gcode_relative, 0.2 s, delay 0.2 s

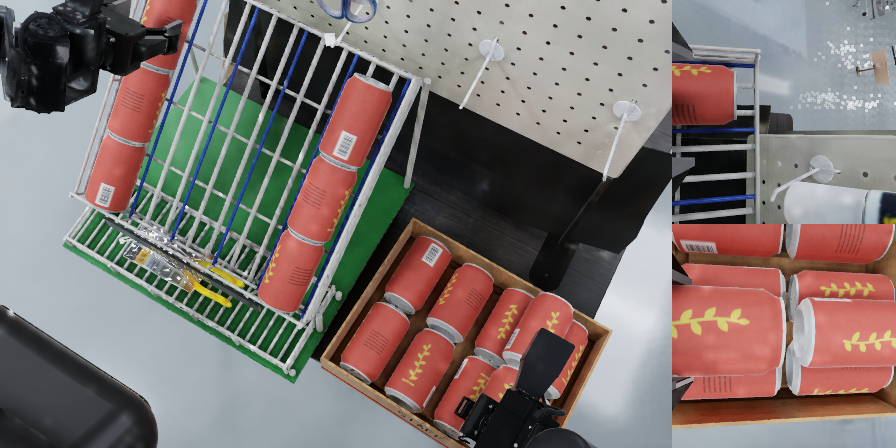R 375 -282 117, 24 -1 -97, -4 -100 0, 63. L 557 351 358, 83 10 -55, 8 -100 -6, 71. Camera 140 -177 1111, 35 21 -91, 51 -86 0

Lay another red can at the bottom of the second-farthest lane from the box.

T1 G91 G1 X-0.7 Y34.7 Z34.0 A7.4 B-0.2 C2.5 S22.8
T2 G91 G1 X-21.4 Y-35.7 Z-3.7 A-10.5 B2.4 C-5.4 S70.4
